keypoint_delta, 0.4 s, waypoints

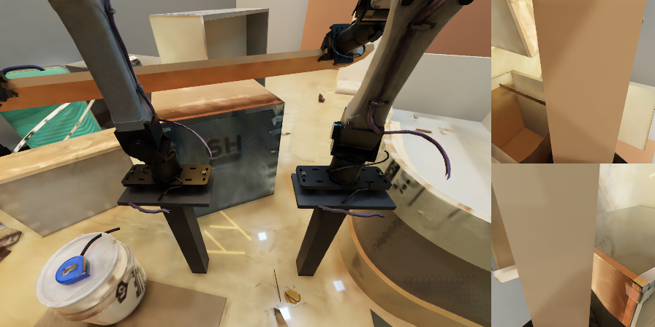R 241 137 695, -34 51 79, 17 86 -48, 12. L -520 140 423, -25 51 82, -18 -86 48, 12. Camera 802, -1 64 77, 100 1 0

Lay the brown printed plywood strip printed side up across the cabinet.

R511512553506445518498429539 L508510549487446511480430533
